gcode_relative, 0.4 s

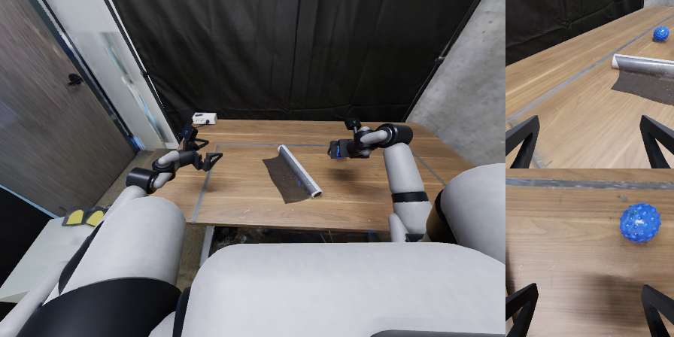R 568 -302 122, 63 1 -77, 1 -100 -1, 89. L 540 210 168, 68 -70 -23, -73 -68 -8, 89. Base. Camera 62 60 555, 69 0 -72, -1 -100 0

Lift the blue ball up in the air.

T1 G91 G1 X22.9 Y-34.2 Z-16.7 A-0.4 B-1.6 C0.7 S89.1
